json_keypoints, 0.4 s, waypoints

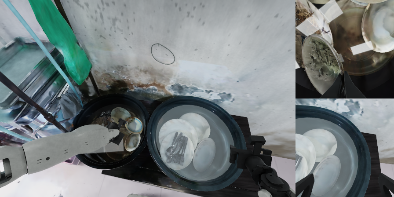R 391 -305 1099, 78 -10 -62, 1 -99 17, 89. L 432 307 869, 17 14 -98, -31 -93 -18, 4. Base. Head 8 55. Camera 151 67 1723, 57 8 -82, 14 -99 0
{"right": {"points": [297.1, -293.5, 1172.7, 390.4, -251.4, 1089.6, 391.4, -359.0, 1107.9]}, "left": {"points": [412.4, 290.2, 985.8, 428.7, 295.5, 866.4, 436.1, 317.5, 870.8]}, "base": [0.0, 0.0, 0.000], "head": [0.142, 0.965]}

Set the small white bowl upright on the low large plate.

{"right": {"points": [297.1, -293.5, 1172.6, 390.3, -251.4, 1089.5, 391.3, -359.0, 1107.7]}, "left": {"points": [399.2, 248.9, 938.3, 417.8, 252.1, 819.4, 421.7, 271.5, 822.2]}, "base": [-0.1, 0.1, 0.000]}
